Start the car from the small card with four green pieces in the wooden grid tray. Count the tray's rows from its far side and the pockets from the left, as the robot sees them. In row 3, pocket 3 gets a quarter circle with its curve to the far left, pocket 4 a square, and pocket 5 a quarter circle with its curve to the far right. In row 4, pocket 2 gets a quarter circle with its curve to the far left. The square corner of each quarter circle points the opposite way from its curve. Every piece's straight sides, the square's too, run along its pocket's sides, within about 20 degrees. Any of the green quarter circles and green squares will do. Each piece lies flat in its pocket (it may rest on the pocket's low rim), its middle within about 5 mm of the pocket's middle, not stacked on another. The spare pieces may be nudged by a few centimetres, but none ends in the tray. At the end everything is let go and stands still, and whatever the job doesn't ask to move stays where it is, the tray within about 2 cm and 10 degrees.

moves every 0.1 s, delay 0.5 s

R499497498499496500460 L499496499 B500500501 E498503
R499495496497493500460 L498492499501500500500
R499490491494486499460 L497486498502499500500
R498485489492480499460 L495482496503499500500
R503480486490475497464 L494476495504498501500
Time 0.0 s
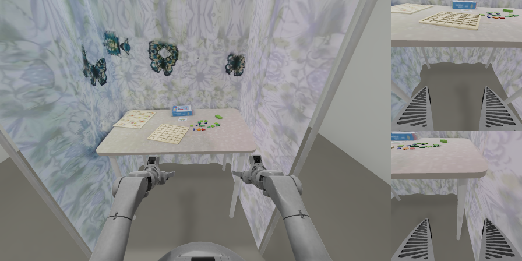C531 R566661410503563578600498498119e554602263 L453661409503564577600498498118e438602262 E500530

R504478485489472495487 L493472494504498501500
R509475485490471493500 L493471494504498501500
R512475485490471492500 L492470494504498501500
R513473487491471491500 L491470494504498500500
R513469491493471490500 L491470495504498500500
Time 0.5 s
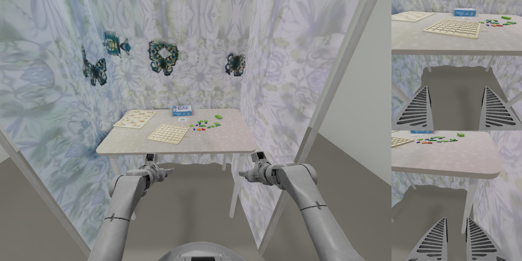C531 R563657405485570570598500522037e568600267 L451653409502561580600498499118e438602260 E500530

R511467492495471490500 L492470495505498501500
R511466494496471489500 L493470495505497501500
R508467494497470489500 L492471494504497501500
R505466495498470489500e509457529 L493470494504498500500
R502468493499470488500e513449526 L492470495504498501500
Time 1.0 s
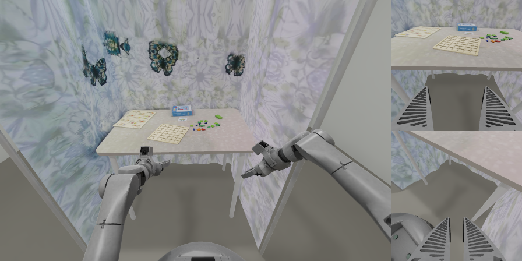C531 R561649393462584538572501569029e598584282 L448637407499554584600499502118e438603255 E500530

R502463495501470489500 L491470495504498501500
R502460498503470489500 L492470495505498501500
R501461497504470489500 L492469495505498501500
R498460496505469489500 L491469495504498501500
R496462495506469489500 L491469495504497500500
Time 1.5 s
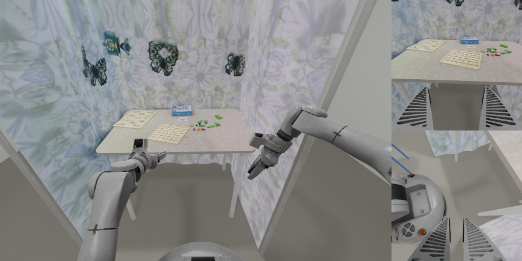C531 R562640382467594507526502597029e607563296 L444621405495546588600500505118e439603252 E500530

R494466495506472491500 L491472496504497500500
R495473495506476492500 L493476496504498500500
R497481496505482494500 L494483497503499501500
R498487497503487496500 L495489498
R500493499502494498500e501485499 L496495498
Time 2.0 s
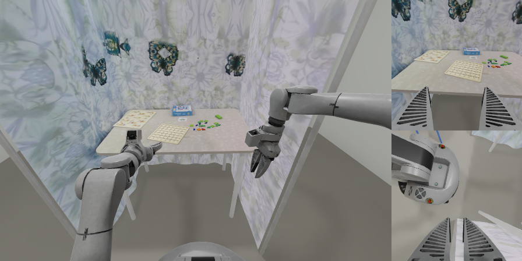C531 R564628375487599495473501596029e611539303 L441606403492539592600501508118e439604251 E500530

R501496501e500489500 L498498499
R498495502
R498498500
R498500499
hold
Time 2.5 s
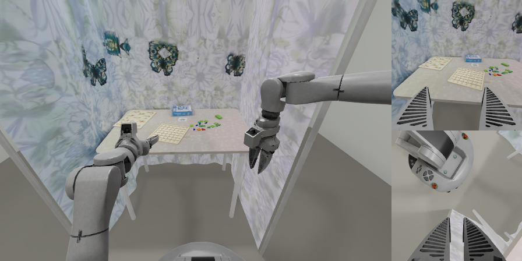C531 R563620372499600499444500583029e613527304 L439596402490534593599500510118e439604251 E500530

hold
hold
hold
B505502500
B509505500
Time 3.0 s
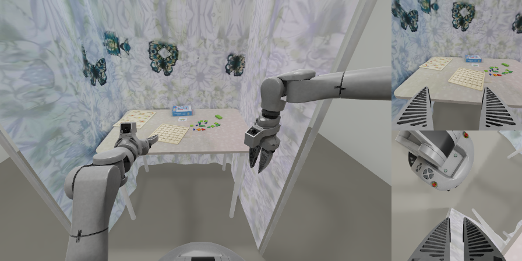C531 R562619372499600500444499583029e613524304 L438596402490534593599501510118e439604252 E500530

B513507500
B517509500
B519510500
B519511500
B519511500
B519511500
B519511500
B520511500
B520511500
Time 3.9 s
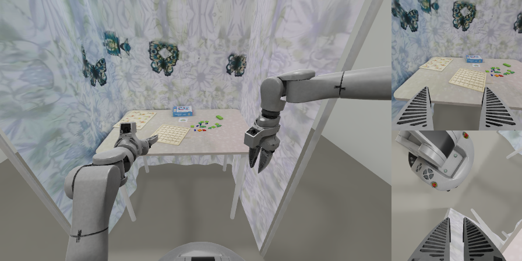C531 R564621374499600500444499583029e615526306 L440598404490534593599501510118e441606253 E500530

B520511500
B520511500
B520511500
B519511500
B519510500
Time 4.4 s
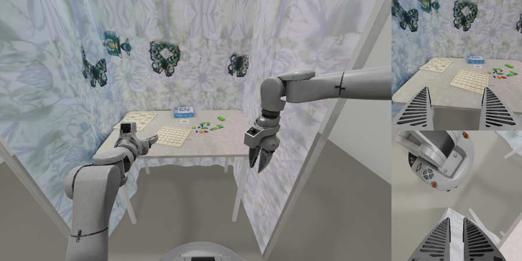C531 R565624371499600500444499583030e615530303 L441602401490534593599501511118e442609250 E500530

B519510500
B519510500
B519511500
B520511500
B520511500
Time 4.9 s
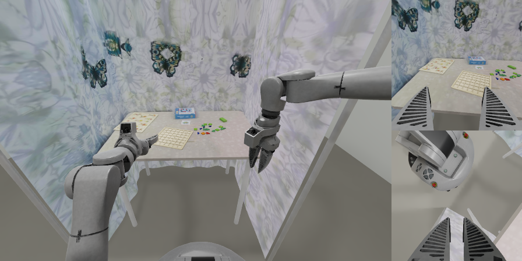C531 R562622373499600500444499583030e612527305 L438599404490534593599501510118e438607253 E500530

B520511500
B520511500
B519511500
B519511500
B519511500
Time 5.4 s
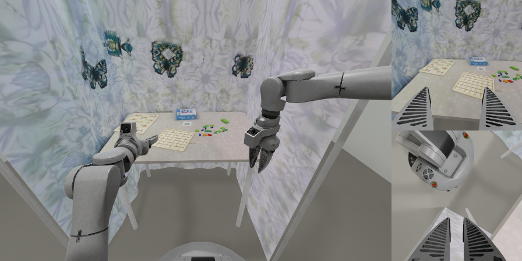C531 R564620375499600500444499583030e614526307 L440598406490534593600501510118e440605255 E500530

B519511500
B520511500
B520511500
B520511500
B520511500
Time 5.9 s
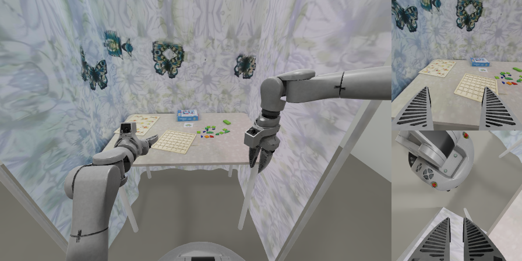C530 R561619376499600500442499581030e613525309 L436597403488534593599501513118e441604253 E500530

B520511500
B519511500
B519511500
B519510500
B519510500
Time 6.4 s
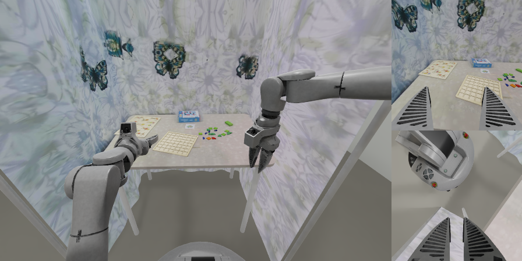C530 R564618370499600500445499583030e614523301 L440595401491535593600501509118e439603251 E500530

B520510500
B520511500
B520511500
B520511500
B519511500
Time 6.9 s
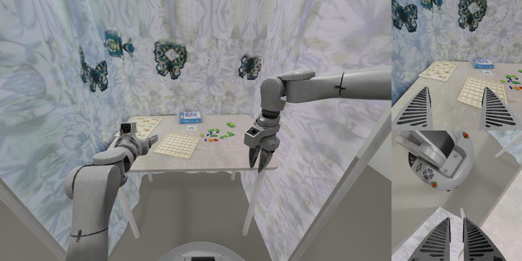C530 R563620373499600500444499583030e613525305 L439597404490535593599501510118e439605253 E500530

B519511500
B519511500
B519511500
B520511500
B520511500
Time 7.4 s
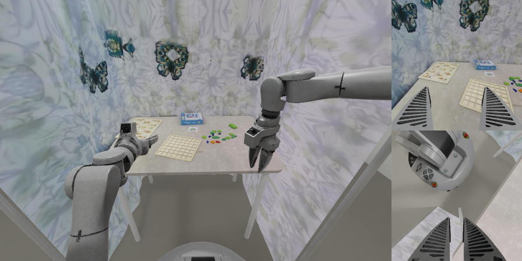C531 R565621374499600500444499583030e615526306 L441598405491535593600501510118e441606254 E500530

B520511500
B520511500
B519511500
B519511500
B519511500
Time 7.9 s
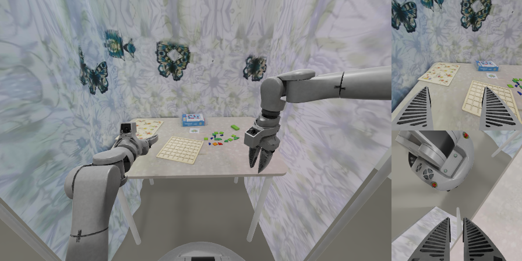C530 R563621374499600500444499583030e613526306 L439598404490534593599501510118e439606254 E500530

B520510500
B520509500
B521508500
B521507500
B521507500
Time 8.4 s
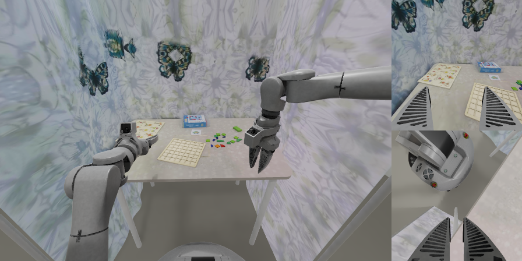C530 R564622374499600500444499583030e614528305 L440600405491534593600501510118e440607254 E500530

B521507500
B520507500
B520507500
B520507500
B521507500
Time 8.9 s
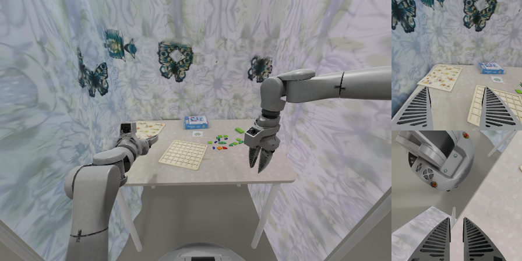C530 R564620374499600500444499583030e614525306 L439597404490535593599501510118e440605254 E500530

B521507500
B521508500
B521508500
B521508500
B521507500
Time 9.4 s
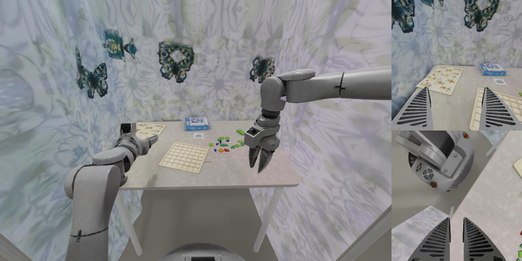C530 R563621375499600500443499582030e614526308 L439598404489535593599501511118e441606253 E500530

B521507500
B520507500
B520507500
B520507500
B521507500
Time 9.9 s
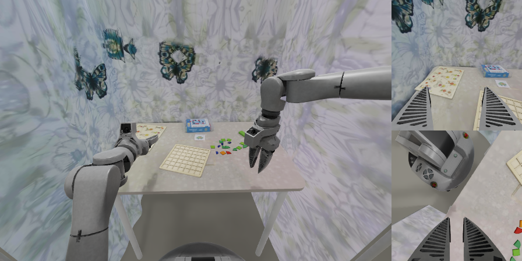C531 R562622373499600500444499583030e612528305 L438600404491535593600501510118e438607254 E500530

B521507500
B521507500
B521508500
B521508500
B521508500
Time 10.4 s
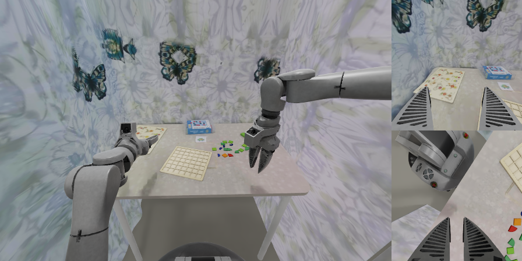C530 R561620375499600500443499582030e612525307 L437597404490535593599501511118e439605254 E500530

B521507500
B521507500
B520507500
B520507500
B520507500
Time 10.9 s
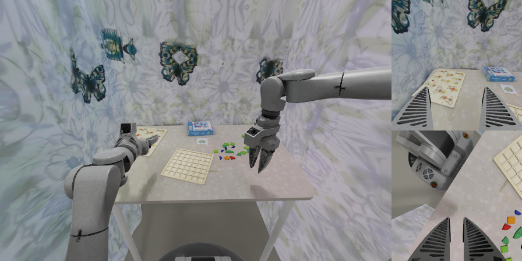C530 R563620374499600500443499582030e614526307 L438598402489535593599501512118e441605252 E500530

B520507500
B521507500
B521507500
B521507500
B521507500
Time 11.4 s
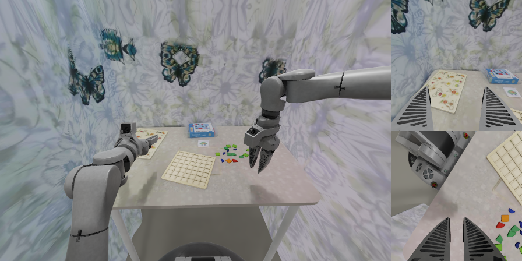C531 R561620373499600500444499583030e611526305 L437598405491535593600501509118e437605254 E500530

B521508500
B521508500
B521508500
B521507500
B521507500
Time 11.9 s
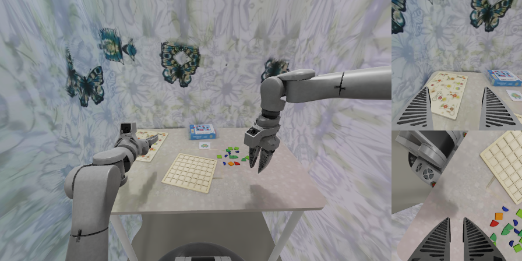C531 R565617372499600500444499583030e615523304 L441595402490535593599501510118e442602252 E500530

B520507500
B520507500
B520507500
B521507500
B521507500
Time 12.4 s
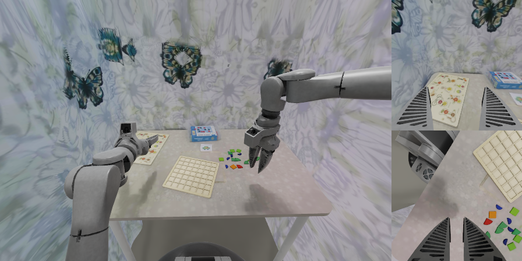C530 R563621373499600500444499583030e612526305 L439598404491535593600501509118e438606254 E500530

B521507500
B521508500
B521508500
B521508500
B521507500
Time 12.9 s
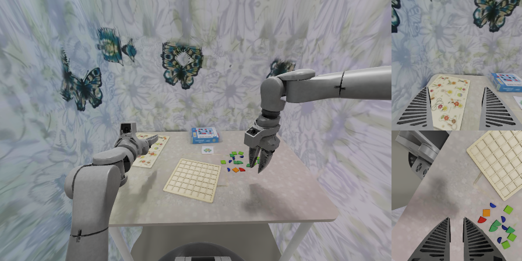C531 R561623374499600500443499582030e612529306 L437601403490535593599501511118e438608253 E500530

B520507500
B520507500
B520507500
B521507500
B521507500
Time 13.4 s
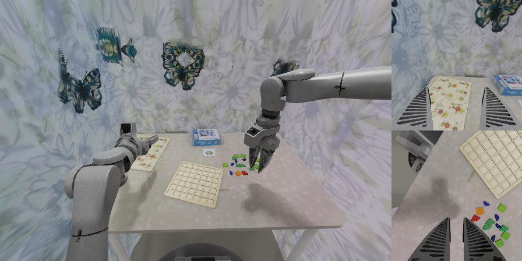C530 R563618374499600500444499583030e614524306 L439596405490535593599501510118e440603254 E500530

B521507500
B521507500
B521507500
B521508500
B521508501
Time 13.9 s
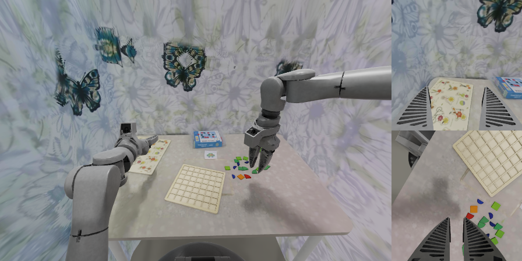C531 R564620369499600500444499583030e613525300 L440597400491535593600501509118e439605250 E500530

B520508500
B520507500
B520507500
B520507500
B521507500
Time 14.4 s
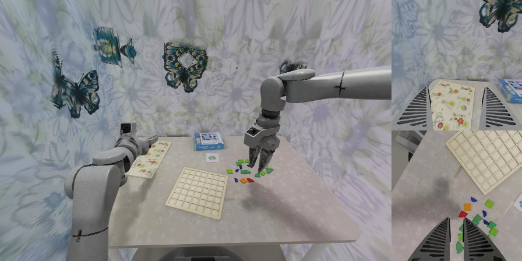C531 R562622373499600500444499583030e613527305 L438599403490535593599501510118e439607252 E500530

B521507500
B521507500
B521507500
B521507500
B516506500
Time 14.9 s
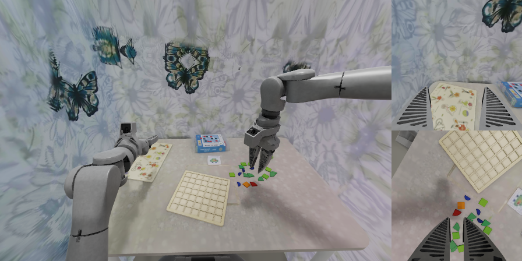C530 R565622372499600500444499583030e615527303 L441599402490535593599501510118e441607251 E500530

B511505500
B507503500
hold
hold
hold
